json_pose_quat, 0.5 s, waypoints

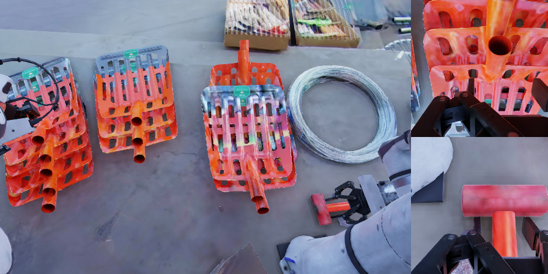R 135 -434 23, 3 65 -76, 100 -4 0, 53. L 545 499 212, 23 7 -97, -30 95 0, 70. Camera 65 18 940, 41 -8 -91, -19 -98 0
{"right": {"position": [0.135, -0.434, 0.023], "rotation": [0.238, -0.678, -0.650, -0.249], "gripper": 0.053}, "left": {"position": [0.545, 0.499, 0.212], "rotation": [0.118, -0.150, 0.982, 0.017], "gripper": 0.070}}

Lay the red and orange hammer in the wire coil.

{"right": {"position": [0.137, -0.435, 0.024], "rotation": [0.235, -0.679, -0.649, -0.250], "gripper": 0.000}, "left": {"rotation": [0.118, -0.151, 0.981, 0.016]}}
